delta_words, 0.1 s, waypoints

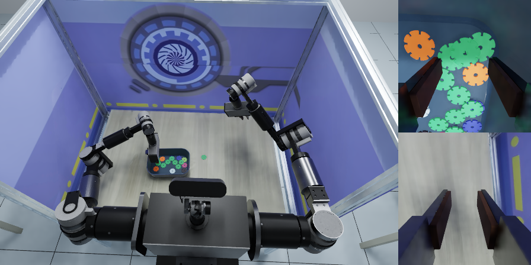R 248 1010 778, 37 89 25, 93 -33 -17, 23. L -245 1240 653, 0 100 0, -7 0 100, 42. Camera 1281, 0 83 56, 100 0 0

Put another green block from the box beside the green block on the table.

R right 0 tipaway 0 open 1 L left 3 down 10 near 1 tipaway 0 close 1
